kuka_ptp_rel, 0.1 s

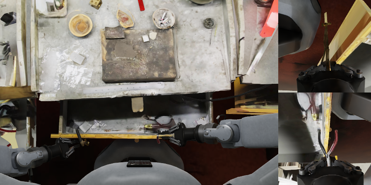R joints -145 -37 44 118 -140 -23 -4, 191 -79 -30, -3 79 -61, -100 -2 1, 8. L joints 162 20 -42 -102 146 29 11, 162 257 -145, 25 -62 -75, 93 37 0, 10. Camera 167 1 1112, 17 0 -98, 0 -100 0

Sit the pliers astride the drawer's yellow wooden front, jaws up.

R: GRIP(0.0)
L: PTP_REL {A1 -0.17, A2 0.42, A3 0.51, A4 0.02, A5 -0.17, A6 0.25, A7 0.27}
L: GRIP(0.0)
